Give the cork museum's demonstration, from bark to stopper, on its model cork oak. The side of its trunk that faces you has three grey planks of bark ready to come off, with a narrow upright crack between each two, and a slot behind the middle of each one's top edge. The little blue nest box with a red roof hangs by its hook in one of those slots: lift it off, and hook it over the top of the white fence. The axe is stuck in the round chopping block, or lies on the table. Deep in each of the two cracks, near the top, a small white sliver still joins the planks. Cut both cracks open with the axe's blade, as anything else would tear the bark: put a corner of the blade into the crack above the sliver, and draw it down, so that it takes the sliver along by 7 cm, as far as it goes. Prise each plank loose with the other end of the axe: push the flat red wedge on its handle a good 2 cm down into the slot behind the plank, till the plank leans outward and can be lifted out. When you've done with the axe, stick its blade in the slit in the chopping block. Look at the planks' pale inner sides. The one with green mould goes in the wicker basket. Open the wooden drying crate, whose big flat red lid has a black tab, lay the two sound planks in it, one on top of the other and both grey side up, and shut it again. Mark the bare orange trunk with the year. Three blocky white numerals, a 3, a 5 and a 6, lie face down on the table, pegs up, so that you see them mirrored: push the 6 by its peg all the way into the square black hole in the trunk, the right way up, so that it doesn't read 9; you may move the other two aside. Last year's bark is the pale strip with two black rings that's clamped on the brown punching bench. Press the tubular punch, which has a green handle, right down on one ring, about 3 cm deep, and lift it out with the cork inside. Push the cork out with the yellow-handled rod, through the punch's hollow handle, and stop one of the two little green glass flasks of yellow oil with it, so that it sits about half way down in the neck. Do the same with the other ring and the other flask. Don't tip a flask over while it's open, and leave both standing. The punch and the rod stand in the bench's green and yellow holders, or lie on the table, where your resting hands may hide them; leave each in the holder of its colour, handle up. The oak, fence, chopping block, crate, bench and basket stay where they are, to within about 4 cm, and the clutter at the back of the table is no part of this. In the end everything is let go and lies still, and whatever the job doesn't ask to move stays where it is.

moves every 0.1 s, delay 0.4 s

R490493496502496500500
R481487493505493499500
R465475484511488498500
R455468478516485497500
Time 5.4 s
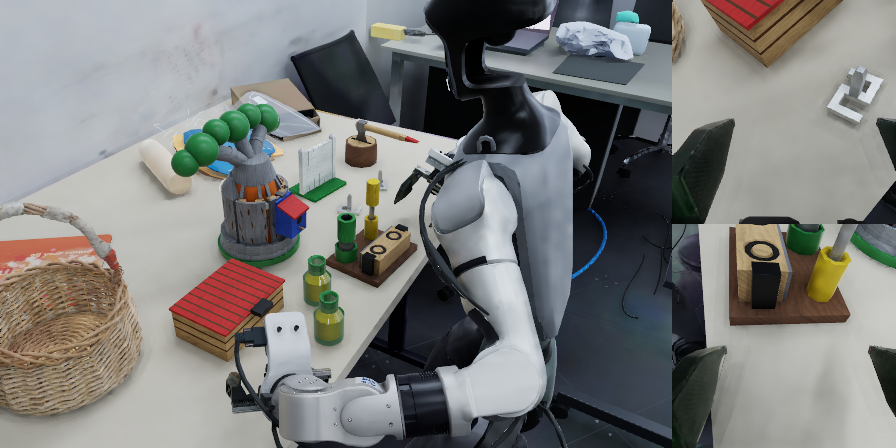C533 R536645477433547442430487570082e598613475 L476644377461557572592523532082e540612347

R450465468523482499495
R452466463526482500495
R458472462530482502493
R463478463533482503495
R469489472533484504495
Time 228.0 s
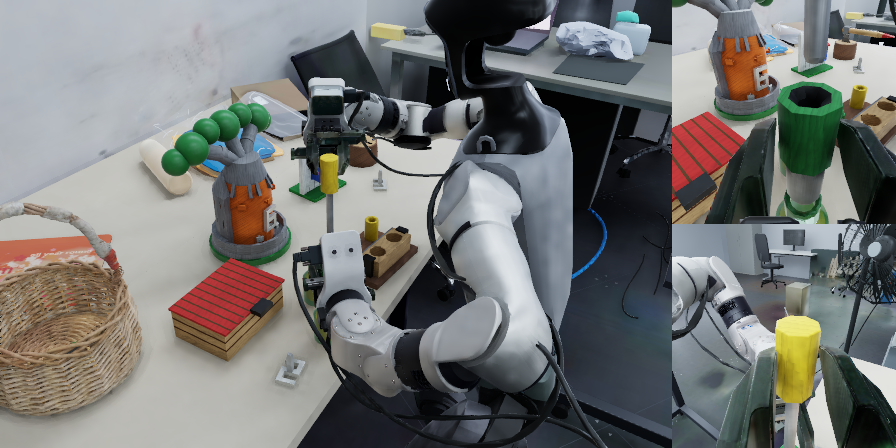C533 R498586406502502400400503498022e532601477 L496620410476511596597501524032e534592340

R500534499503500499490
R498538499505501497490
R499537499505501496490
R501518500
R502518499
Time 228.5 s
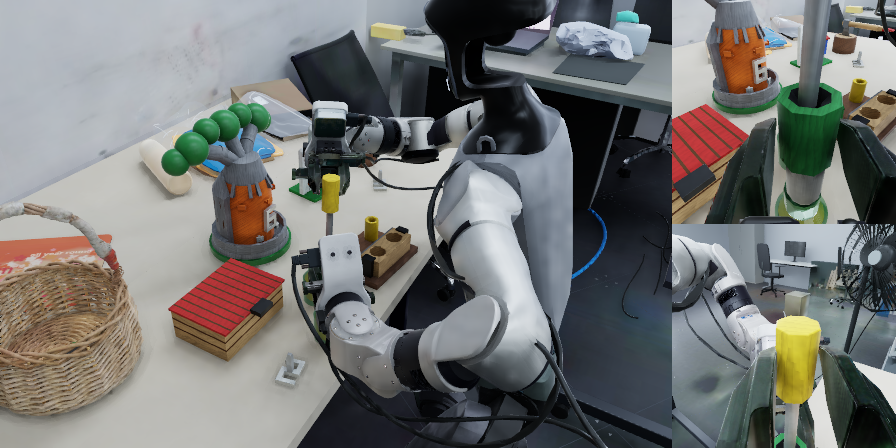C533 R499593406504498400400498496022e535607476 L495622409476513596597501524032e534591340

R502517500
R502517500
R502515499
R501509499
R502506499
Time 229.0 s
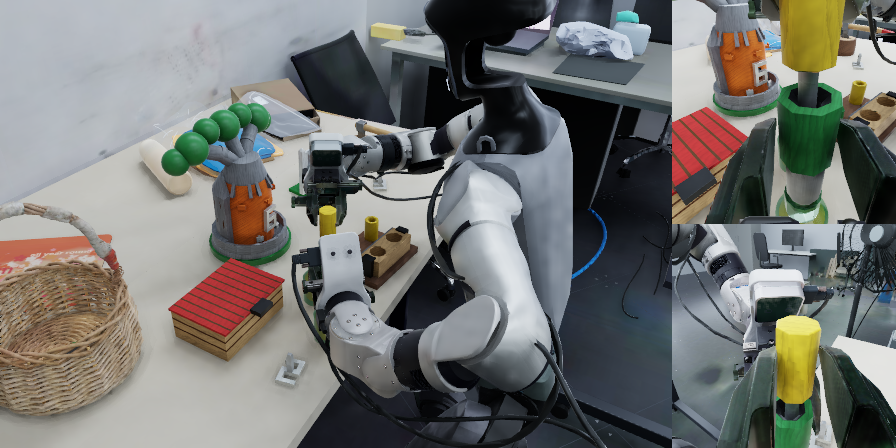C533 R498604406502501400400502498021e536611474 L495621410476513596597501524032e534591340

R502505500
R502504500
R502504499
R502504499
R501502500
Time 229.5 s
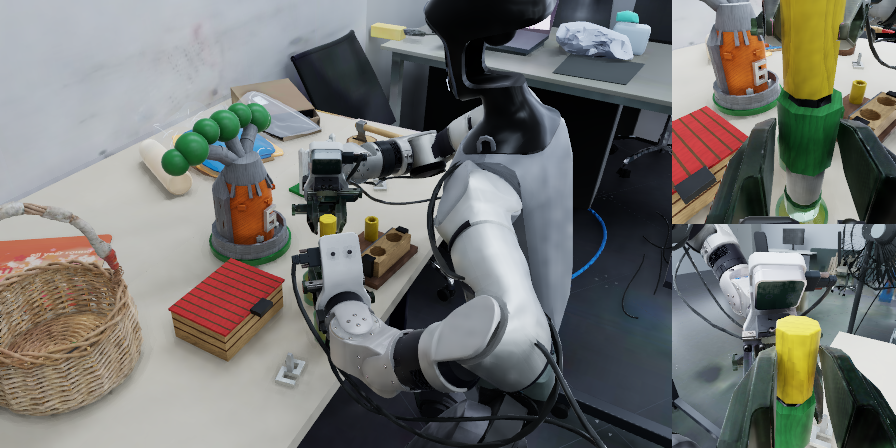C533 R498607406502502400400502498021e537612473 L495621410476513596597501524032e534591340

R501501500
hold
R501490500
R501478500
R500460500 L500492500
R499446500 L500485500
R500442499 L500478500
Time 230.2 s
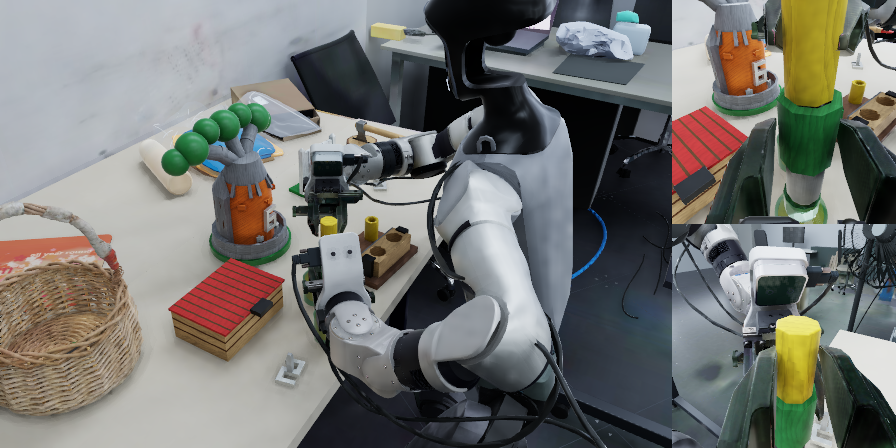C533 R498608406503502400400502498021e537611474 L496621410477513596597501523032e534591340

R500441500 L499474502
R500449501 L499481502
R500457501 L499489503
R500473501 L500496502
R499485501
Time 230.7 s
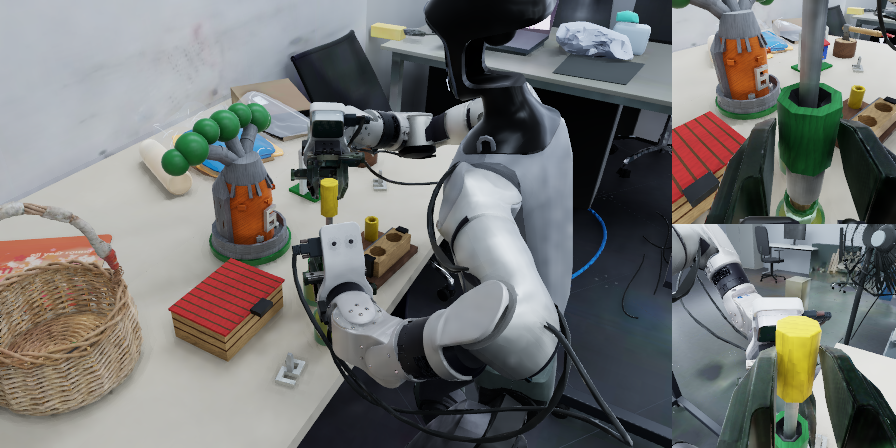C533 R498591406503505400400501497021e533604476 L496617409476514596597501525032e535587340

R498493502
R498494502
R498494502
R498494502
R498496501
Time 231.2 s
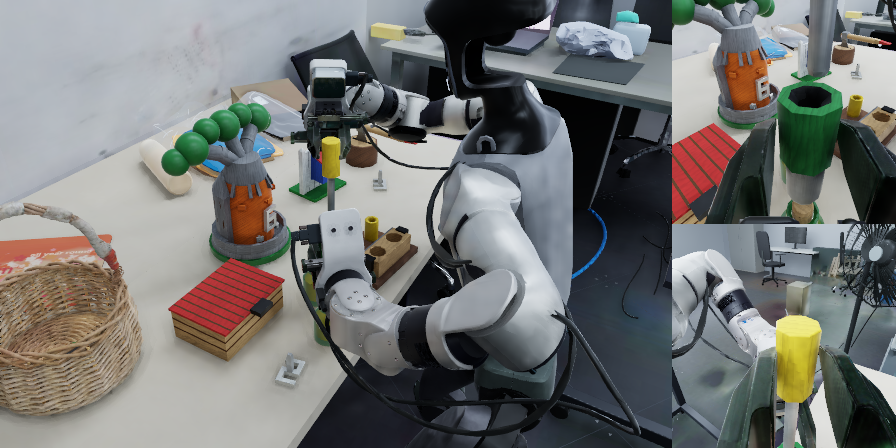C533 R499579405503504400400502497021e530596477 L495613409476513596597502524032e535585340

R499498501
hold
hold
hold
L503505509502499499490
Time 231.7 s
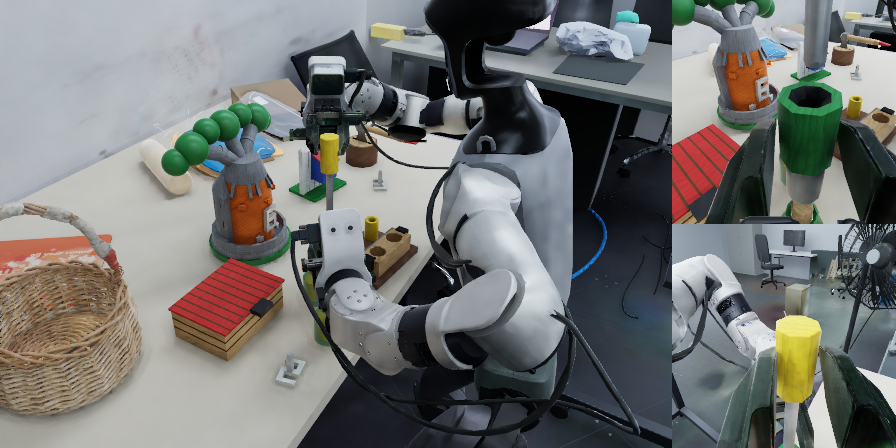C533 R498578406503503400400502497021e530596477 L495613410476512596597501524032e535585340

L506511519505498499490
L513521531506496496490
L518530536506495493490
L521532543505495490490
L521531547504496488490
L516524551501499491490
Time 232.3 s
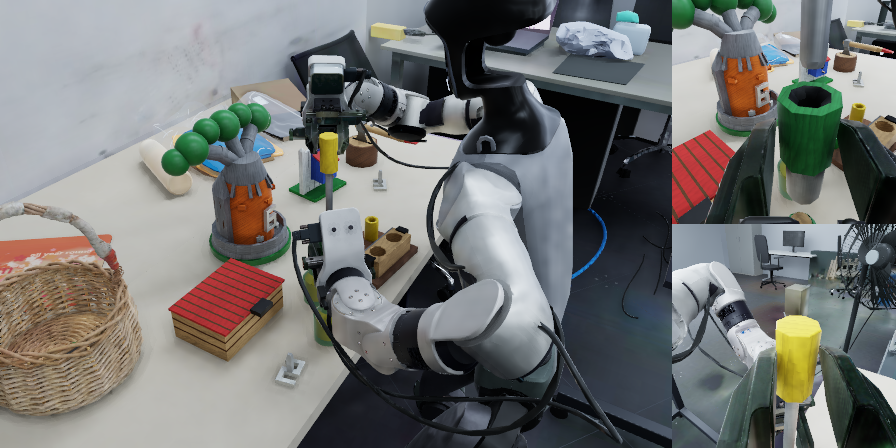C533 R498578406503503400400502497022e530596477 L495614414474508596597500526032e533590341

L509519551498500494490
L505517553492497499490
L505518555488493502490
L513516545486491506490
L519515534486491509490
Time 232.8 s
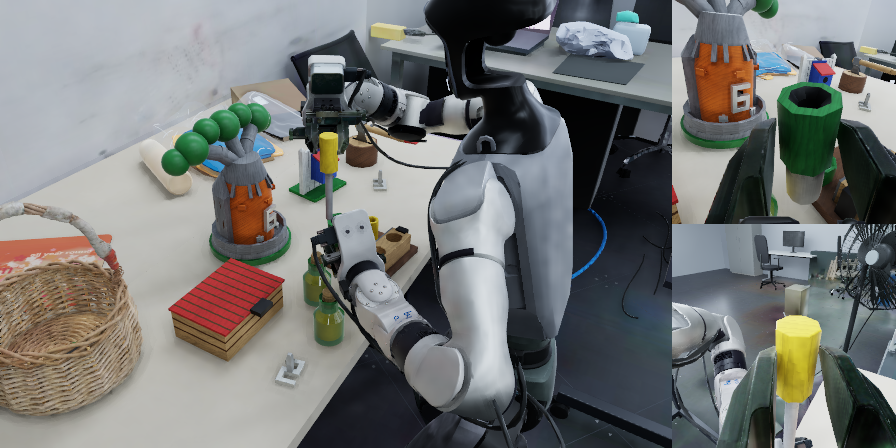C533 R498578406503503400400502497022e530596477 L498623433465501594593487535032e531613349

L516510517490495507490
L510502508496499505490
L505498502499501503490
L504494503501501502490
L504494503
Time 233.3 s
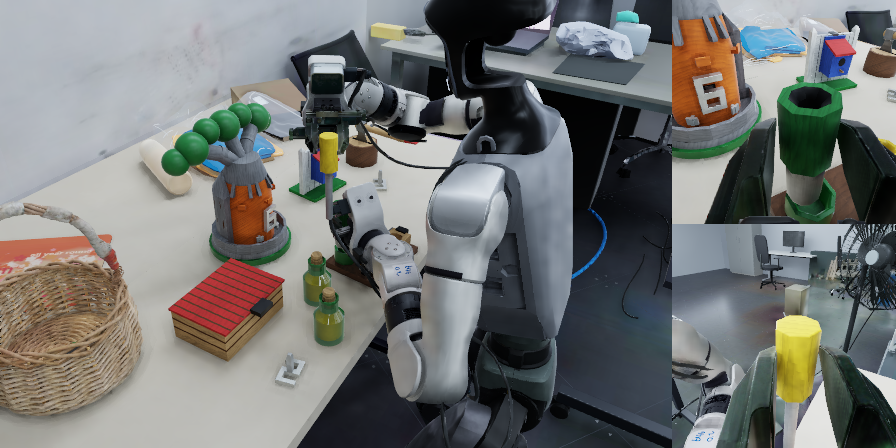C533 R498578406503503400400502497022e530596477 L500630452454513588588497547032e526628365

L504493503502501502490
L503495502502501502490
L502496501
L501497501
hold
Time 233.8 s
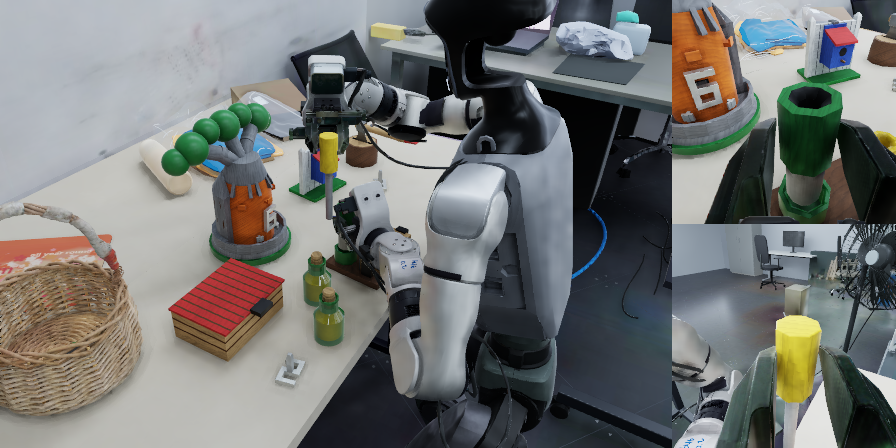C533 R498578406503503400400502497022e530596477 L501631453452516587588500548032e526630367

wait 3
L499504500
L498508500501500501490
L498515500
L499520500
L500521500
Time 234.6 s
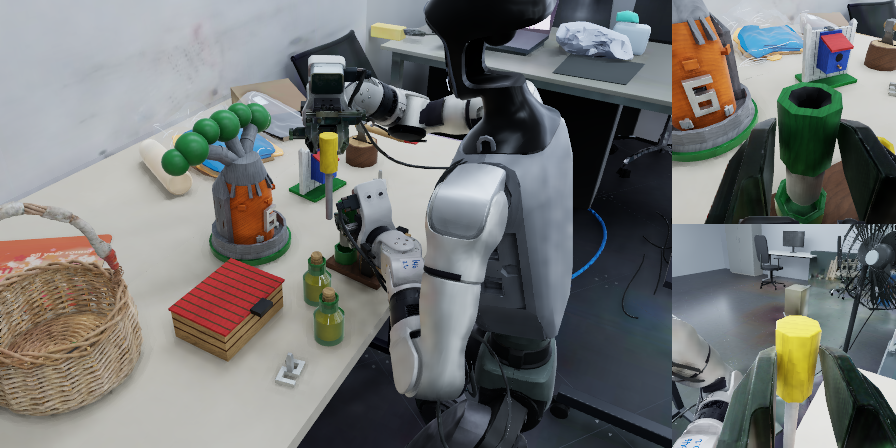C533 R498578406503503400400502497022e530596477 L502630454453513587588501548032e527630367

L500523499
L501521499497500499490
L500509499
L500504499
L500504499
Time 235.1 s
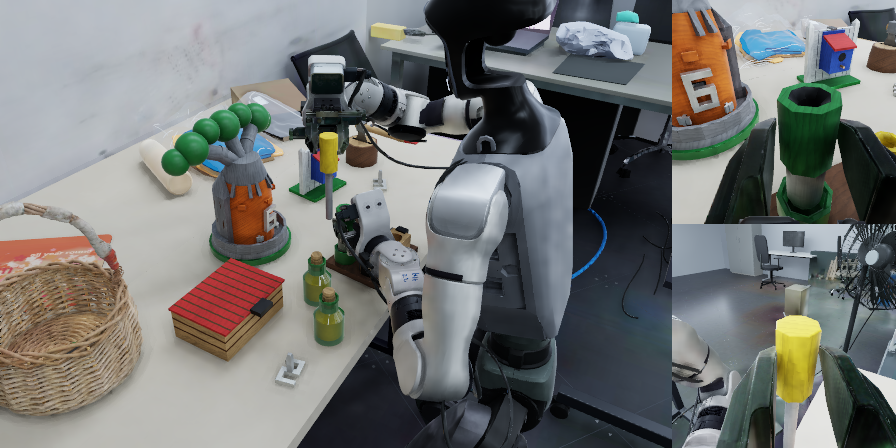C533 R498578406503503400400502497022e530596477 L501634454452510587588501548032e528630367

L500504499
L500504499
L501503499
L500502499
L500502499
